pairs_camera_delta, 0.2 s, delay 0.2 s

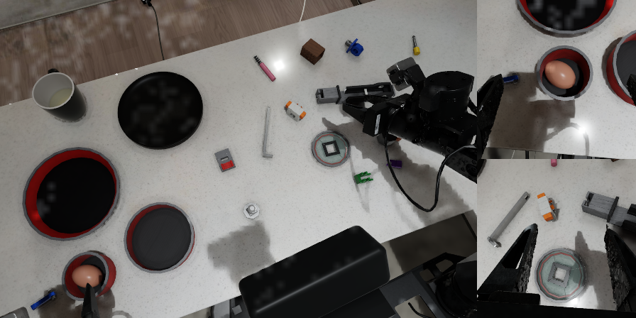R 237 -107 643, -50 -41 76, 86 -34 38, 55. L -286 229 515, -32 -48 82, 91 -39 13, 101. Camera 718, 0 -32 -95

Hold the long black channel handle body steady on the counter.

R: position x=+8 y=-12 z=+15 rotation rx=-12.9 ry=+0.1 rz=+11.6 grip=-1 | L: position x=+0 y=+0 z=+0 rotation rx=-0.1 ry=-0.1 rz=-0.1
